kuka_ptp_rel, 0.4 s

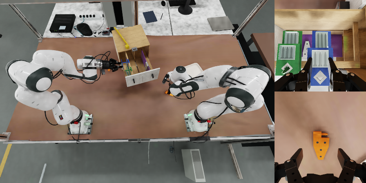R joints 23 -14 23 -169 15 156 -29, 241 -302 68, 0 0 -100, 88 -48 0, 77. L joints -61 -6 31 -148 -112 138 -37, 418 151 235, 25 -88 -40, 96 28 0, 34. Camera -274 -8 1192, 41 1 -91, -1 -100 -2

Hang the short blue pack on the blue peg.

R: GRIP(77.7)
L: PTP_REL {A1 -0.27, A2 0.66, A3 -0.32, A4 0.58, A5 -0.97, A6 -0.04, A7 0.14}
L: GRIP(0.0)
